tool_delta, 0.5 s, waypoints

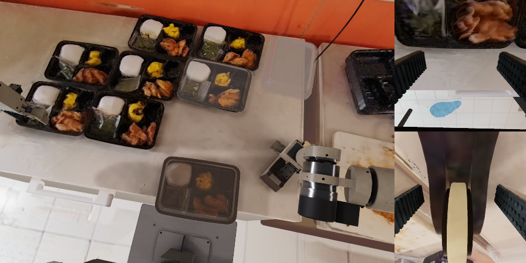R 269 711 171, 18 97 19, -71 0 70, 75. L -471 635 279, 1 100 1, 98 -1 -18, 76. Camera 764, -1 94 35, 100 1 0

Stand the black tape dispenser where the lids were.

R505500515500500500501
